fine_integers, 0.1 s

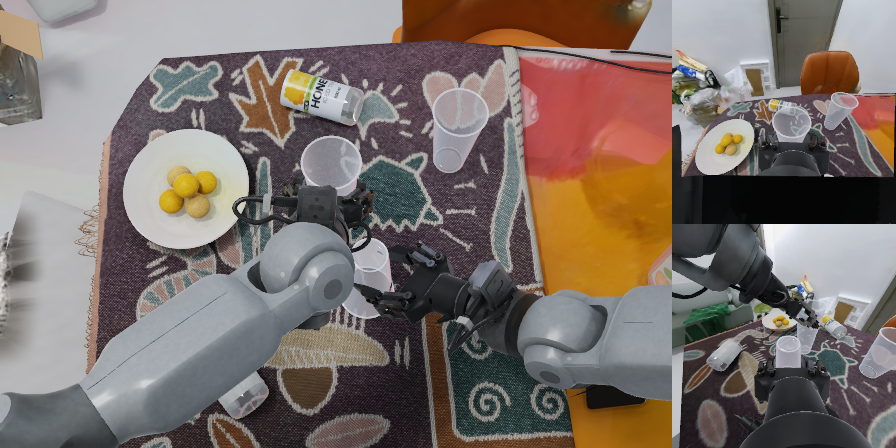R 502 -54 104, 53 62 -58, 76 -65 -1, 60. L 620 -12 140, 73 -13 -67, -18 -98 0, 72. Camera 114 26 1143, 40 -4 -91, -9 -100 0
50188,-5378,10438,-22601,-10390,-11686,6002,61973,-1179,13957,27961,-2444,12361,7227

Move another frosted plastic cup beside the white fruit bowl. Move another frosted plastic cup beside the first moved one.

51332,-7170,12537,-22943,-9964,-11974,5534,64413,308,15806,27917,-2428,12409,6804
